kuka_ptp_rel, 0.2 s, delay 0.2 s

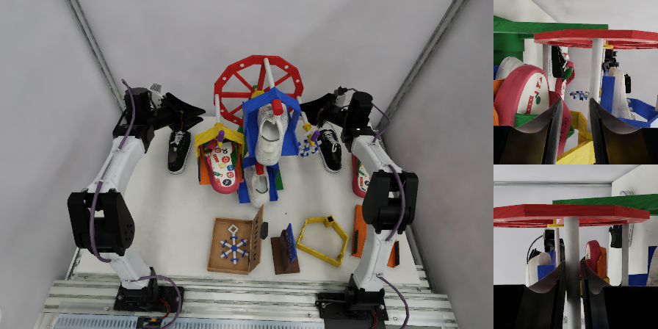R joints 0 121 100 13 -53 80, 554 -141 286, 59 81 -9, -1 -10 -99, 14. L joints 1 101 88 -11 42 -65, 486 187 306, 71 -65 -27, 9 -30 95, 27. Camera -127 33 931, 57 0 -82, 3 -100 3

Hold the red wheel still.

R: PTP_REL {A1 0.00, A2 -0.01, A3 0.10, A4 -0.12, A5 0.00, A6 0.00}
R: GRIP(0.0)
L: PTP_REL {A1 0.08, A2 0.09, A3 0.19, A4 -0.17, A5 0.13, A6 0.12}
L: GRIP(27.2)
